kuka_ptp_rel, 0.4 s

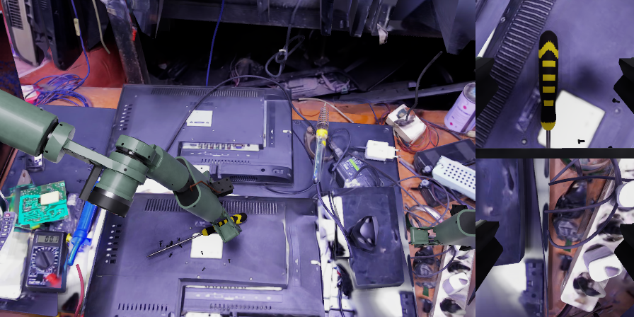R joints 116 -72 -65 -117 27 134 7, 400 -456 123, 24 1 -97, -2 -100 -1, 75. L joints -6 78 14 -100 -72 49 -51, 433 -30 145, 18 -37 -91, -88 -47 1, 75. Camera 11 -75 967, 56 3 -83, 6 -100 0

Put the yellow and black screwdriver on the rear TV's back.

L: PTP_REL {A1 -0.27, A2 0.29, A3 0.50, A4 0.33, A5 -0.14, A6 -0.56, A7 -0.09}
